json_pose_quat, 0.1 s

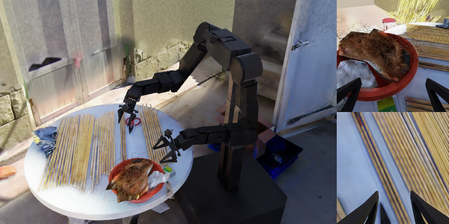R 528 -126 100, 48 35 -80, 78 -59 21, 50. L 443 235 144, 93 1 -37, 1 -100 1, 99. Camera 820 1425 1241, -28 -78 -56, -94 34 0
{"right": {"position": [0.528, -0.126, 0.100], "rotation": [0.042, -0.835, -0.451, -0.312], "gripper": 0.050}, "left": {"position": [0.443, 0.235, 0.144], "rotation": [0.001, -0.828, -0.008, -0.561], "gripper": 0.099}}

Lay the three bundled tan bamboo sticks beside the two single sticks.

{"right": {"position": [0.538, -0.130, 0.076], "rotation": [0.045, -0.826, -0.505, -0.245], "gripper": 0.047}, "left": {"position": [0.443, 0.233, 0.145]}}
